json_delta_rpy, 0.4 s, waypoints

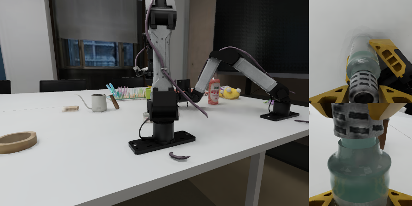R 378 154 47, 21 97 -8, 96 -19 18, 39. L 364 163 126, 18 -9 -98, 61 -77 19, 26. Camera -404 538 219, 88 -43 -21, -44 -90 0

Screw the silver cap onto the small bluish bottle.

{"right": {"position": {"x": 0.0, "y": 0.0, "z": 4.0}, "rotation": {"roll": 1.5, "pitch": -0.8, "yaw": 0.4}, "grip": 0.31}, "left": {"position": {"x": 1.8, "y": 3.6, "z": -4.0}, "rotation": {"roll": 10.5, "pitch": 0.1, "yaw": -51.4}, "grip": 0.17}}
